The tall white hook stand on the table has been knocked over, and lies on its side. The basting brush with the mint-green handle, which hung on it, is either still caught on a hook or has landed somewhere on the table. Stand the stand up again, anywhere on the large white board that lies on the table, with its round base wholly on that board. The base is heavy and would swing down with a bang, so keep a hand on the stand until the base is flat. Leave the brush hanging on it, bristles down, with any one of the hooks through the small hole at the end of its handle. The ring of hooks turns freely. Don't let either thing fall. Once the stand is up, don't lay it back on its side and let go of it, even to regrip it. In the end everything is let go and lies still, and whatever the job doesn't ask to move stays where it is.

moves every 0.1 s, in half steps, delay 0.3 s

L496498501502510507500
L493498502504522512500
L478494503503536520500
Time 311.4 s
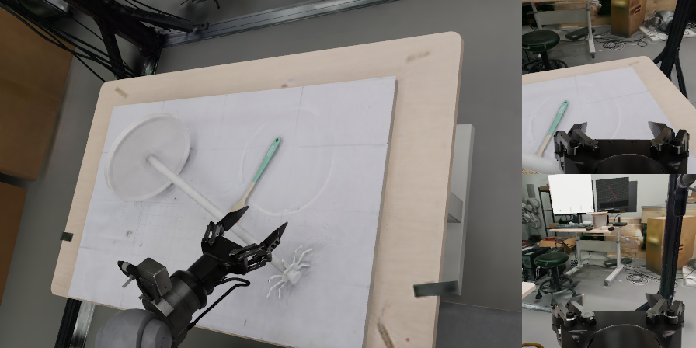C551 R540683314492527596600501508088e522654155 L378690312537558572589500455088e348638170

L465492503501544526500e401440552
L453488507503550529500e396434567
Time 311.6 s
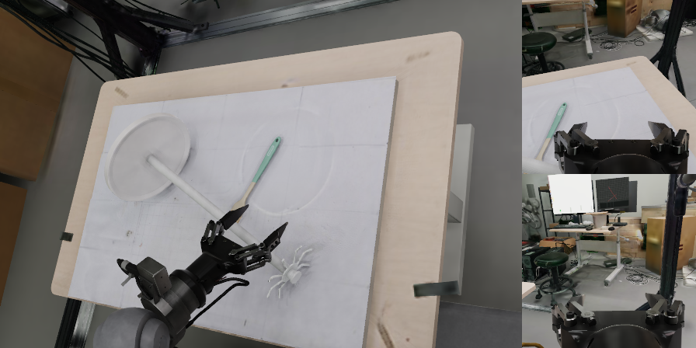C551 R540683314492527596600501508088e522654155 L378689312540558571585504448088e344636171

L452490504501554528500
L444490508500554530493
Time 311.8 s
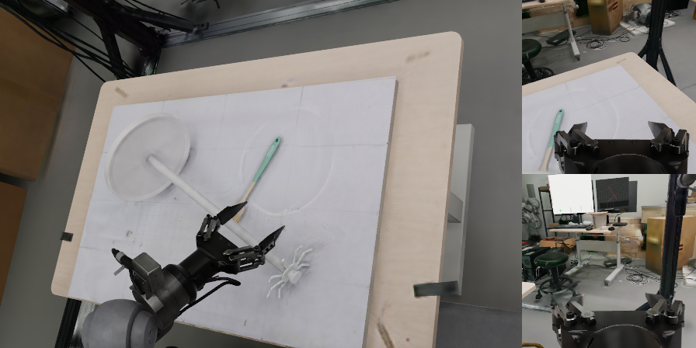C551 R540683314492527596600501508088e522654155 L376688313546561564575512435088e335631176

L446488509498554529493
L448488509496554528491
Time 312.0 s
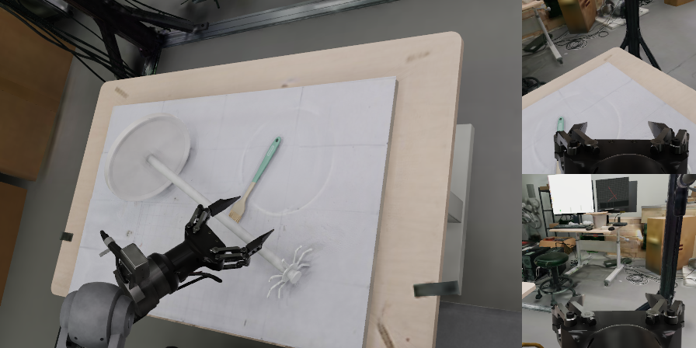C551 R540683314492527596600501508088e522654155 L372687312552565555559519421088e326625184

L450488510496554528494
L452490511494554528492
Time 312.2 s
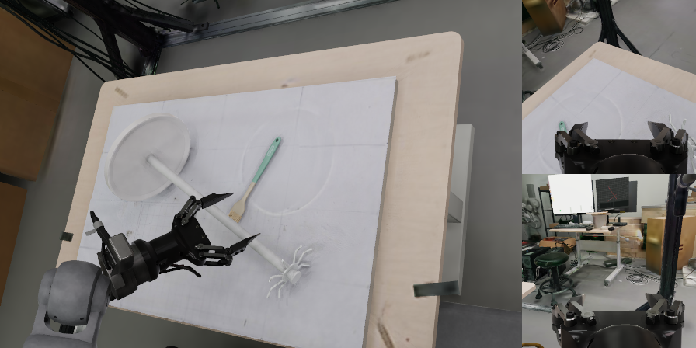C551 R540683314492527596600501508088e522654155 L367685313555571543540523411083e318620192

L454494509493554527495
L456498510493554527492
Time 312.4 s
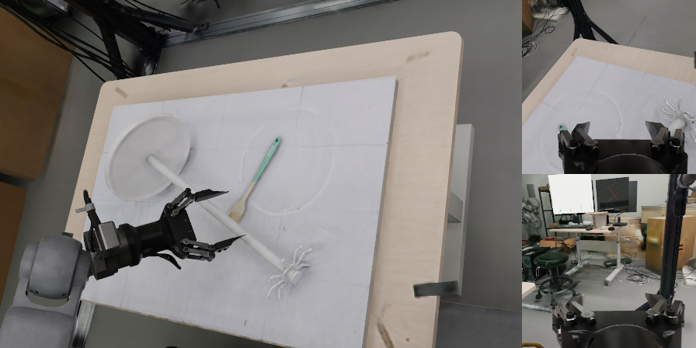C551 R540683314492527596600501508088e522654155 L362684313556577531518525405078e313615202

L457502508492552529494
L463510504492550529492e483446596
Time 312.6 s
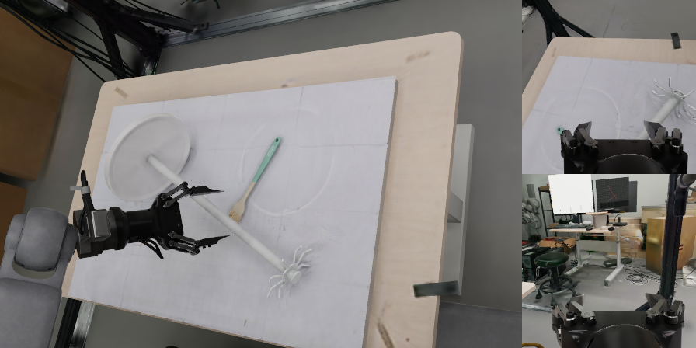C551 R540683314492527596600501508088e522654155 L358683314553583518497523403074e308611212

L470516502491552526494e491448592
L476530496489546524494
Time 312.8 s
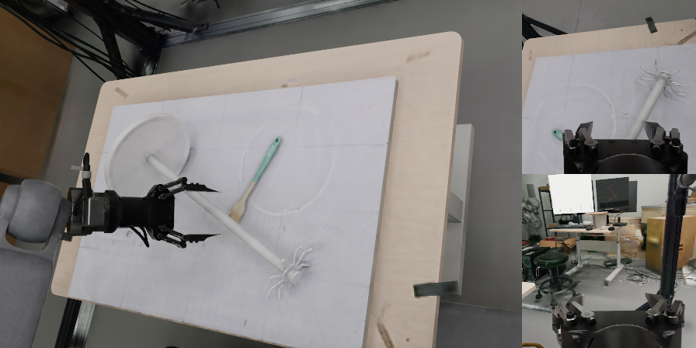C551 R540683314492527596600501508088e522654155 L353683314546588506476519405069e306607222

L482538498492538523500
L493546491493530519500
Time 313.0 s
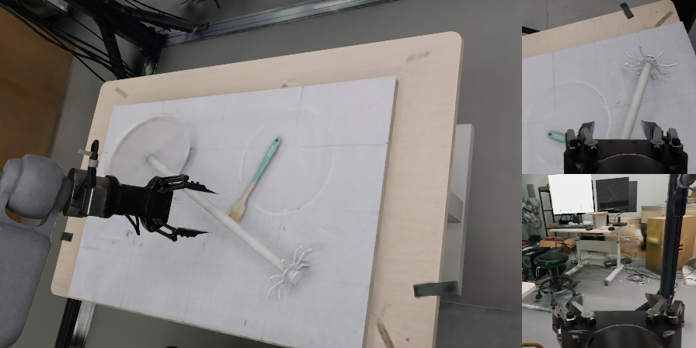C551 R540683314492527596600501508088e522654155 L350685314538592495456513411065e305602231

L504548489495526515500
L503530491495514507500
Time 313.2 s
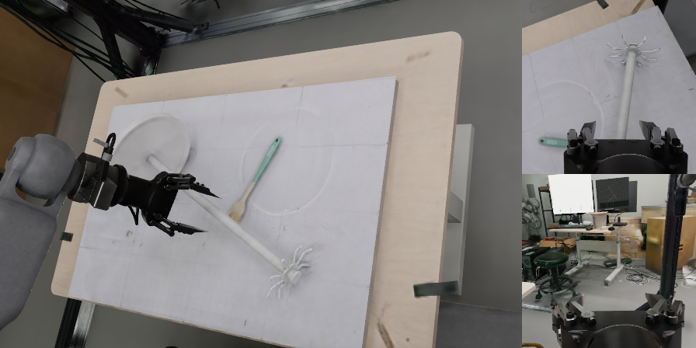C551 R540683314492527596600501508088e522654155 L348688315529595488444507418062e305599238

L505510493
hold
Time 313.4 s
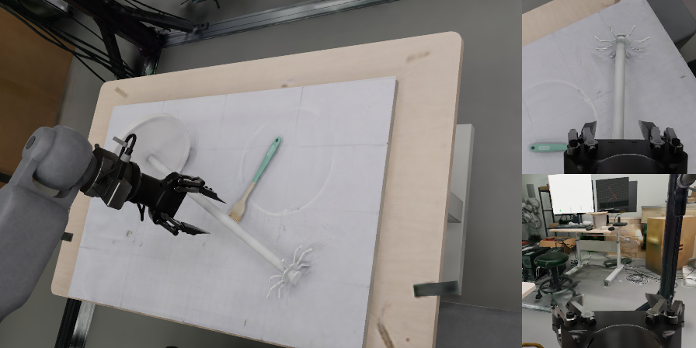C551 R540683314492527596600501508088e522654155 L348693314522596485436502423062e305598243

hold
hold
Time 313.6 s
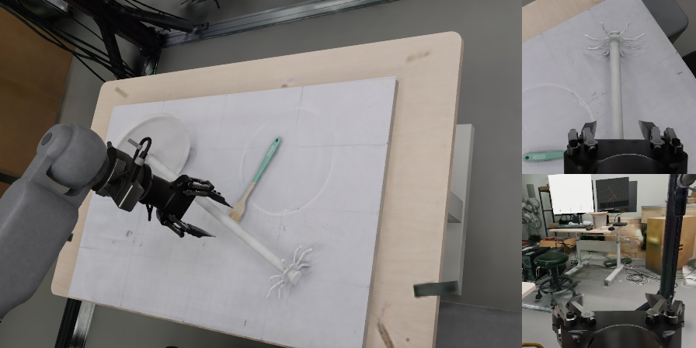C551 R540683314492527596600501508088e522654155 L348694314521596483435501424062e305597244

L505524493500498500490
L509546486500496500490
L511552481498498499480
L512548485498500499486
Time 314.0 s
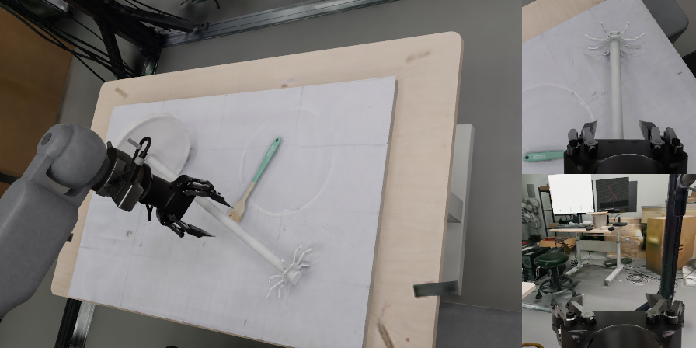C551 R540683314492527596600501508088e522654155 L349695314522596484435502424059e305597244

L505528491499502502460
L500510494499500502460
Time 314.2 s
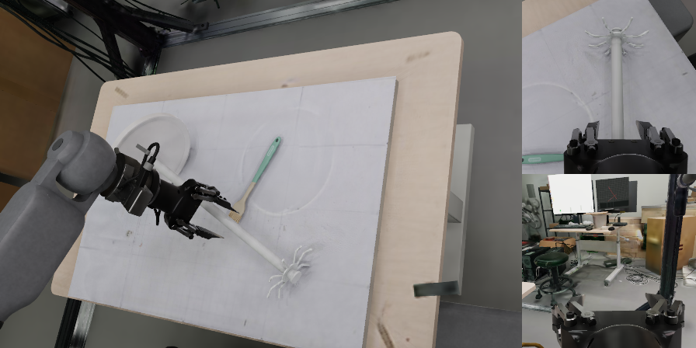C551 R540683314492527596600501508088e522654155 L350700312522596484436502423048e305597245

L500500500500500500469
L500500500500500500482
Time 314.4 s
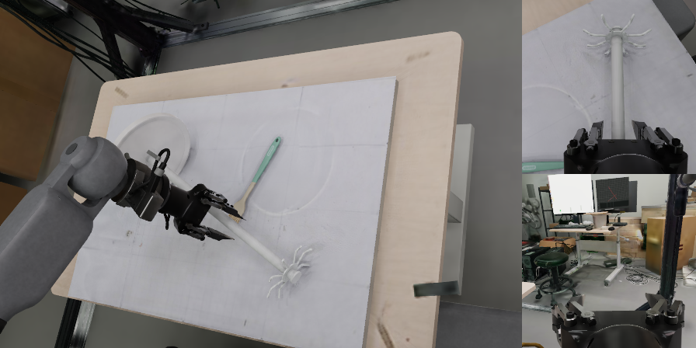C551 R540683314492527596600501508088e522654155 L350704311522596483436501423031e305596246

L500500500500500500482
L500500500500500500482
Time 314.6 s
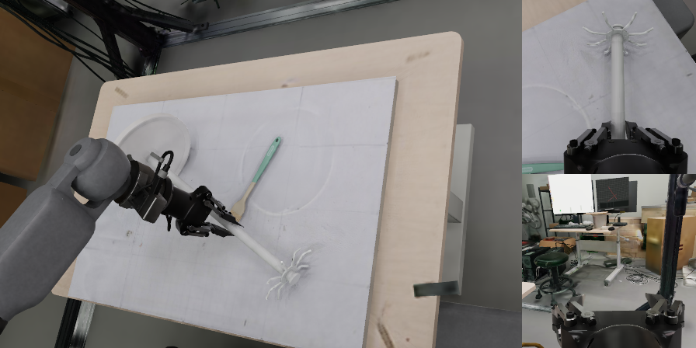C551 R540683314492527596600501508088e522654155 L350704311522596483436501423019e305596246

hold
hold
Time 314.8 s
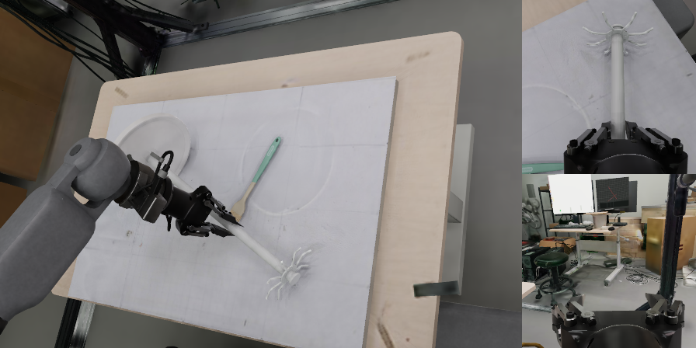C551 R540683314492527596600501508088e522654155 L350704311522596483436501423019e305596246

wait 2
L502482507494498494490
L502464513489496488490
L504446542489486483490
L512436563486478480490
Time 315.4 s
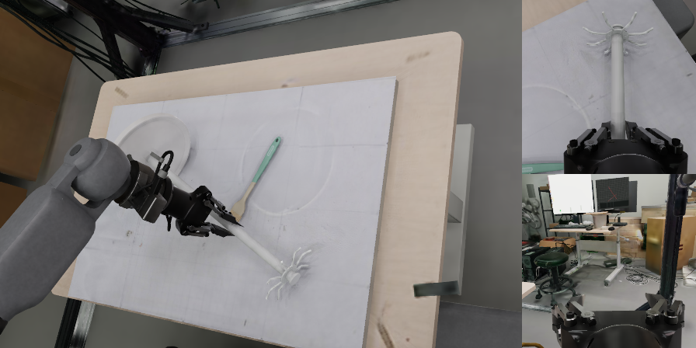C551 R540683314492527596600501508088e522654155 L351703311524595481436501423019e305596247

L514438586488470479490
L517444597490464480490
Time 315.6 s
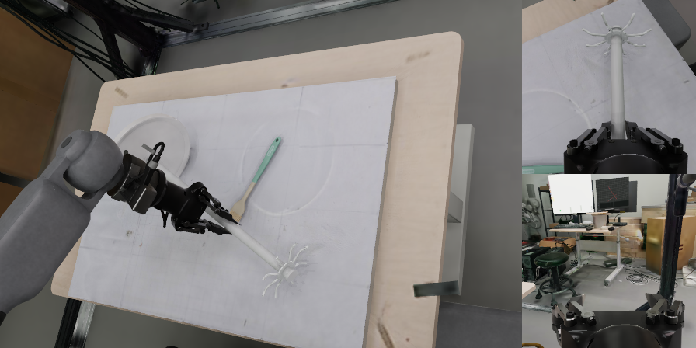C551 R540683314492527596600501508088e522654155 L352698313531593477439501421019e306596250

L510450603493460483490
L507454606495458483490
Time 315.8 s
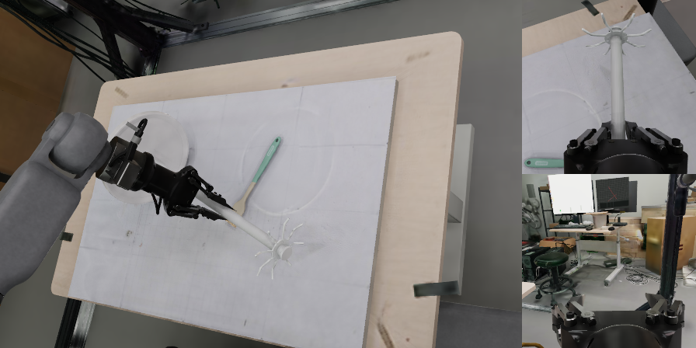C551 R540683314492527596600501508088e522654155 L355692320541588476447501415019e307594255

L498456603495458483490
L492458601495460483490
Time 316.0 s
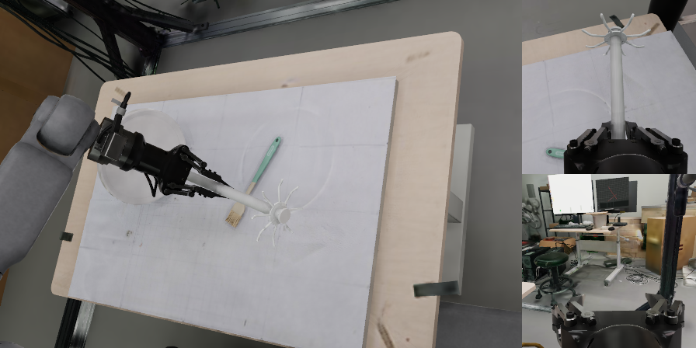C551 R540683314492527596600501508088e522654155 L357686330550584479460501408019e309593261

L483460598498460482490
L477460596500460481490
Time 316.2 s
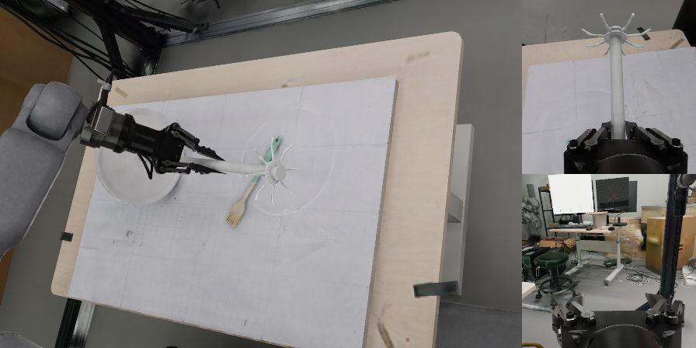C551 R540683314492527596600501508088e522654155 L358682340558580486474501403019e311592266

L466460592500458481490e512490526
L460462590502458482490e511490523
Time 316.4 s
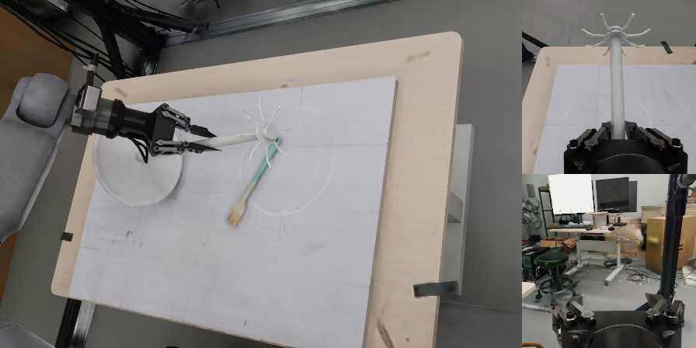C551 R540683314492527596600501508088e522654155 L357678349565576493488501401019e312592269

L450464582503460484490
L446464576503460484490
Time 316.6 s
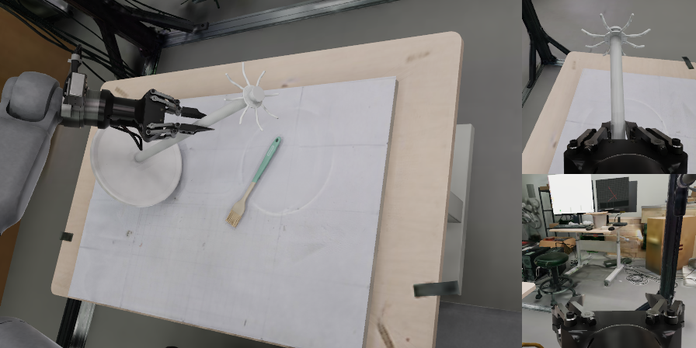C551 R540683314492527596600501508088e522654155 L355674358571570503503501400019e313591272

L439466570506458483490
L435466564508458484490
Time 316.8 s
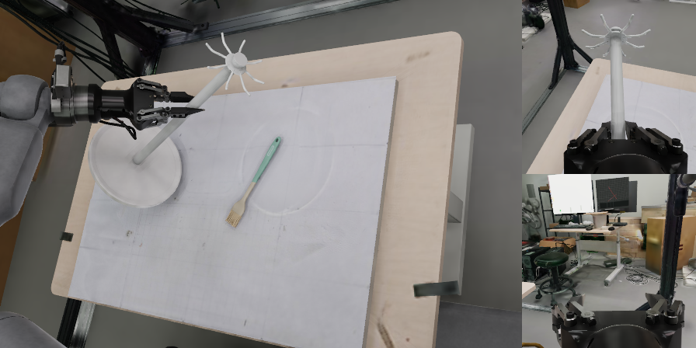C551 R540683314492527596600501508088e522654155 L352670366574565514517501401019e314591273

L428468553509458482490
L427468546510458484490
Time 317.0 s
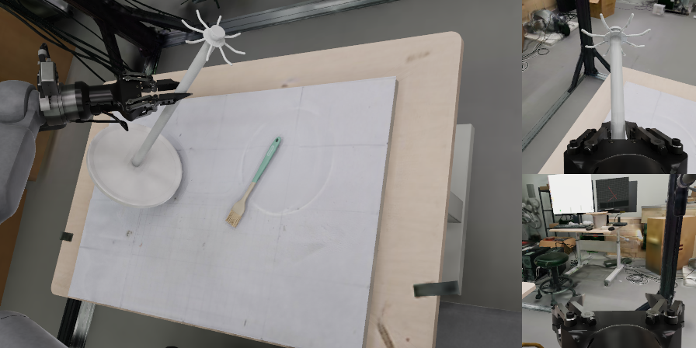C551 R540683314492527596600501508088e522654155 L347666373576560525531501405019e314592273

L424470535512458485490
L425472527512460485490
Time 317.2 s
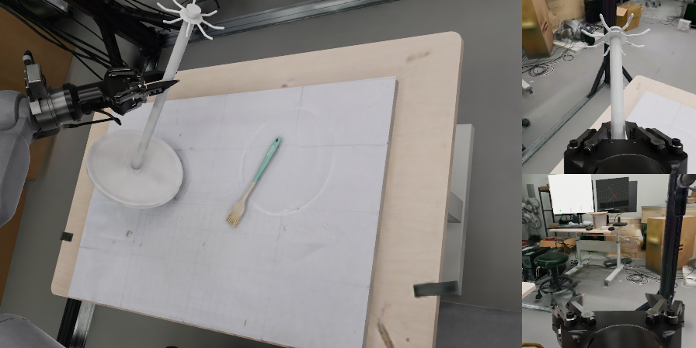C551 R540683314492527596600501508088e522654155 L341663379575554538545501411019e313593270

L424474516512460485490
L426476510513460488490
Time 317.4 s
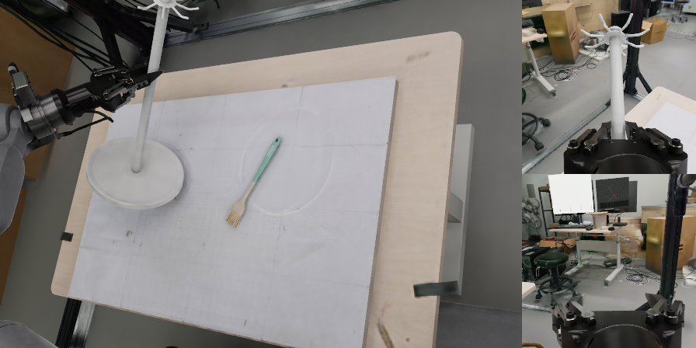C551 R540683314492527596600501508088e522654155 L334659383571548551558501419019e311593266

L429476498515460488490
L431476491515460488490
